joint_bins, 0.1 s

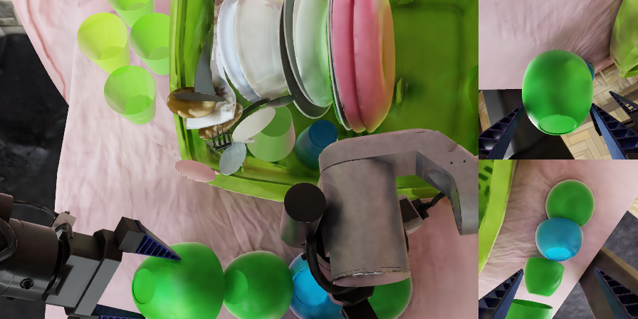R joints -92 -57 82 -129 -93 77 67, 209 -105 151, -11 -7 -99, -89 -44 13, 102. L joints -6 66 -22 -118 108 65 26, 197 118 118, -13 -76 -63, 74 -50 45, 102. Camera 179 6 974, 22 0 -98, -1 -100 0

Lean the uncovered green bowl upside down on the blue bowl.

128 128 128 128 128 128 128 255 127 126 126 130 126 128 129 153
